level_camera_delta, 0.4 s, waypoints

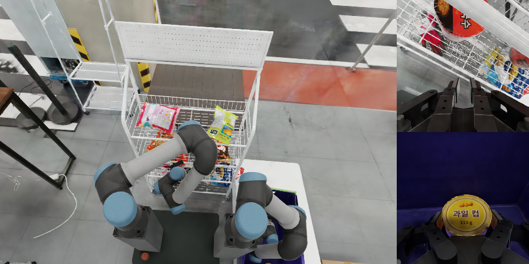R 576 1704 444, 13 54 83, 99 1 -16, 70. L -56 1374 592, 12 92 38, 88 -27 38, 17. Camera 1943, 2 82 57, 100 -3 0

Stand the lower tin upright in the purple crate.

R500500500500500500490 L649562524547524489483
